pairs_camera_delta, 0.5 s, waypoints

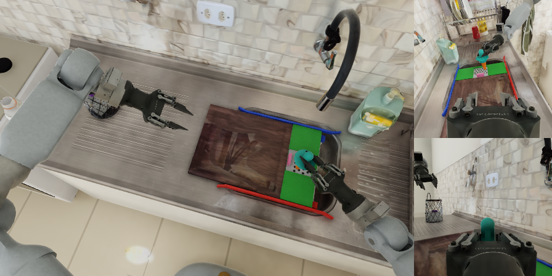R 300 55 830, -63 -72 31, 78 -57 26, 24. L -55 -47 762, 85 36 38, -29 93 -23, 45. Camera 1025, 0 -41 -91

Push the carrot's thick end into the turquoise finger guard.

R: position x=+3 y=+3 z=+7 rotation rx=-0.5 ry=+0.2 rz=+0.2 grip=-24 | L: position x=-5 y=-4 z=-4 rotation rx=+0.4 ry=+0.3 rz=-0.1 grip=+1
